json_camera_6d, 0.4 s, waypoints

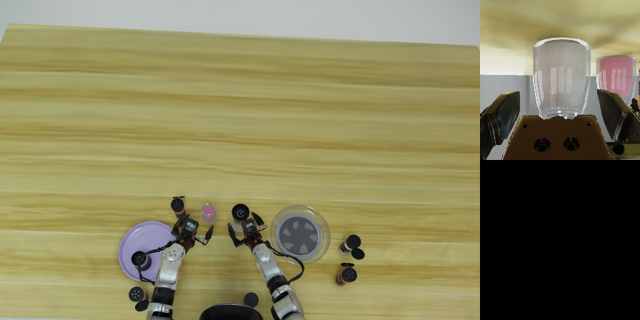R 4 198 1201, -42 -57 71, -90 39 -21, 78. L -126 198 1159, 38 -48 79, -90 -40 19, 78. Camera 1218, 2 -44 -90
{"right": {"position": [0.004, 0.198, 1.201], "rotation": [0.155, 0.722, 0.674, -0.896, 0.390, -0.211], "gripper": 0.078}, "left": {"position": [-0.126, 0.198, 1.159], "rotation": [-0.225, 0.777, 0.588, -0.896, -0.402, 0.189], "gripper": 0.078}}

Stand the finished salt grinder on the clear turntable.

{"right": {"position": [0.002, 0.199, 1.201], "rotation": [0.161, 0.722, 0.673, -0.893, 0.397, -0.213], "gripper": 0.079}, "left": {"position": [-0.126, 0.198, 1.159], "rotation": [-0.224, 0.779, 0.586, -0.896, -0.401, 0.190], "gripper": 0.079}}
